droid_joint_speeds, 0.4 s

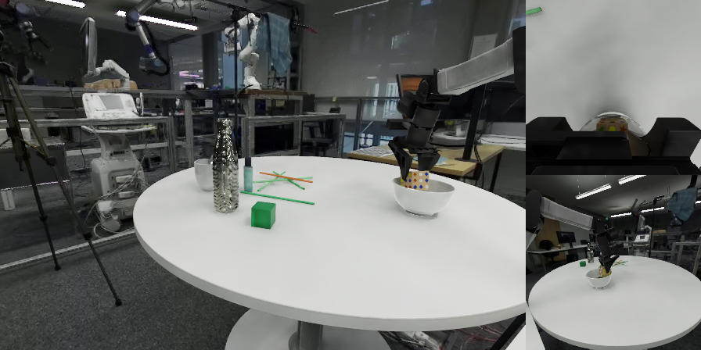R joints -22 125 109 -57 1 3, 422 -168 93, 28 -12 -95, -42 -91 0, 50. Camera 6 623 300, 81 -52 -26, -54 -84 2

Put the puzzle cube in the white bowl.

[0.00, 0.00, 0.00, 0.00, 0.00, -0.02, 0.87]
